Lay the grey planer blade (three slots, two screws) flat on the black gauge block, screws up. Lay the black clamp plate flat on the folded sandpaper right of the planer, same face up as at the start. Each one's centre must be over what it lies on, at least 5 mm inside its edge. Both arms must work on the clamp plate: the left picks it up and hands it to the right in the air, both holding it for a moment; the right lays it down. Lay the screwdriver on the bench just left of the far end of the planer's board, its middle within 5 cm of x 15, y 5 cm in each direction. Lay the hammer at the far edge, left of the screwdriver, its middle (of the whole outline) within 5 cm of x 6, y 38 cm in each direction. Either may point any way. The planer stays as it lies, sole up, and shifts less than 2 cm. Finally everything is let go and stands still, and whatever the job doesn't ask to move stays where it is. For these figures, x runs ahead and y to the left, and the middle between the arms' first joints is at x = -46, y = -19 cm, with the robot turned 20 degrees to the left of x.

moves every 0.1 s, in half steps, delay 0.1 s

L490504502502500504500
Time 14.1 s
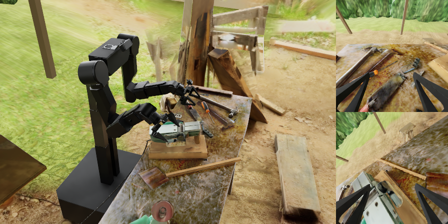C535 R503757573575560473442541430099e419784613 L542775679586538466464497407099e437785731

L484506502503500508500
L462512505506500514492
L445514509509500520492
L432516508508500524487
L429514502508500524491
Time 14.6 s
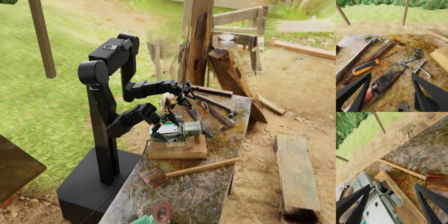C535 R503757573575560473442541430099e419784613 L533781683578556471466499406087e433784732

L450504494503500514495
L452504493503500514491
L439514500508500524492
L452508496503502517495
L456506497503502514492
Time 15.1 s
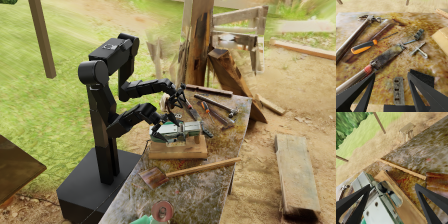C535 R503757573575560473442541430099e419784613 L519787685565573477468499405071e425784732

L452508499506500517492
L450508497505500515495
L459508494500502514493
L467504497502500510493
L473502497503500508500
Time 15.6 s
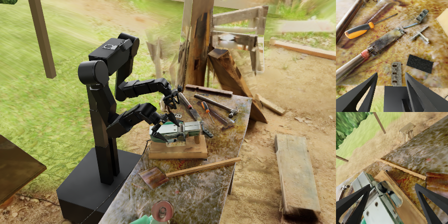C535 R503757573575560473442541430099e419784613 L510790686555582482469501405058e422784732

L474502492500502508500e496498504
L481498493500502506500e500498508
L484498496
L486500498500502503500
L483502501502500504500
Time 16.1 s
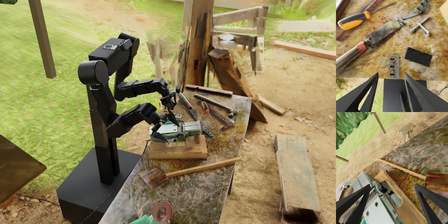C535 R503757573575560473442541430099e419784613 L505792686549585483469499405058e420784732

L484500499502500504500
L487498496
L496494496
L498494496
L498494496
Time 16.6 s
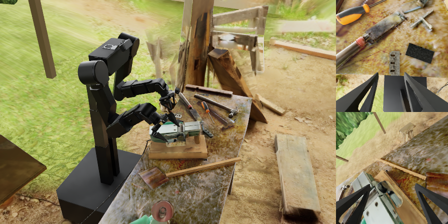C535 R503757573575560473442541430099e419784613 L503792686547587485469500405058e419783732

L498494496
L498494496
L498496496
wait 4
L506510497
L511522491
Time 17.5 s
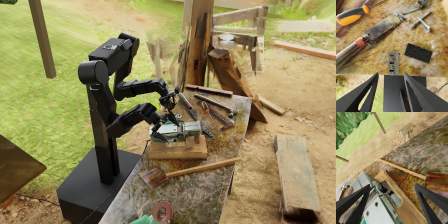C535 R503757573575560473442541430099e419784613 L503792686548586484469500405058e419783732

L517538488
L518550487
L515548487502500507500
L514538485
L512524487
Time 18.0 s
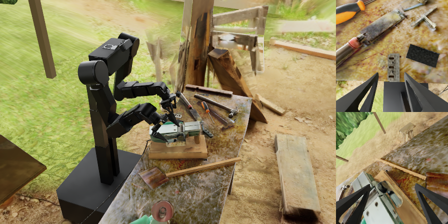C535 R503757573575560473442541430099e419784613 L506798684548586484468501405058e420784732

L508522488e514502502
L510522490e514502502
L511524491
L510526498
L510522498
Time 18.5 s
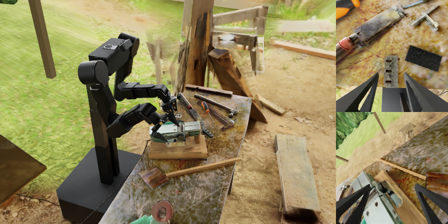C535 R503757573575560473442541430099e419784613 L507802682548586484469500405058e421784731

L508518500
L508516500
L508514500
L507514501
L507512501
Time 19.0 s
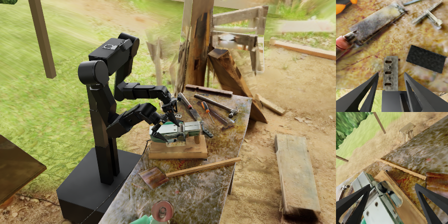C535 R503757573575560473442541430099e419784613 L507804682548586484469500405058e421784731

L507510501
L507510501
L507510501
L506506503
L503504503
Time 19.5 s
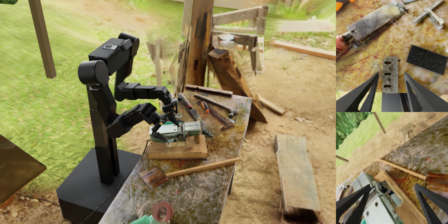C535 R503757573575560473442541430099e419784613 L508805682547587484469499405058e421784731

L503502503
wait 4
L500502500
L500504500
L500504500500500500460
L499504501500500500460
L496504499500500500460
